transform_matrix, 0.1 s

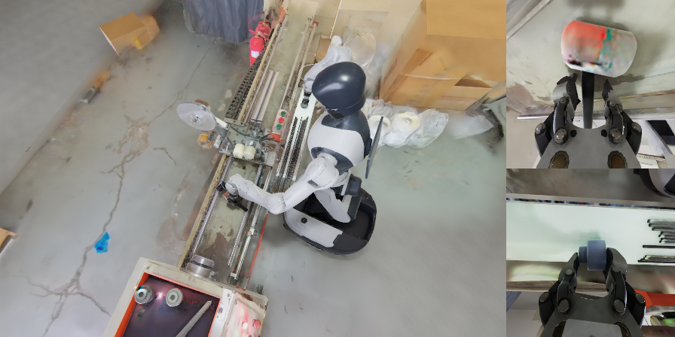R 287 -516 128, 0 0 -100, -22 98 0, 46. L 428 401 39, 3 14 -99, -23 -96 -14, 42. Camera 78 818 1655, 19 -39 -90, -90 -44 0
right matrix: -0.976 -0.217 -0.005 0.287 -0.217 0.976 0.001 -0.516 0.004 0.002 -1.000 0.128; gripper: 0.046
left matrix: 0.974 -0.226 0.031 0.428 -0.228 -0.964 0.138 0.401 -0.001 -0.141 -0.990 0.039; gripper: 0.042

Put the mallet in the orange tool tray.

right matrix: -0.976 -0.217 -0.003 0.287 -0.217 0.976 0.001 -0.516 0.003 0.001 -1.000 0.128; gripper: 0.000
left matrix: 0.932 -0.229 0.280 0.409 -0.251 -0.967 0.044 0.407 0.261 -0.111 -0.959 0.042
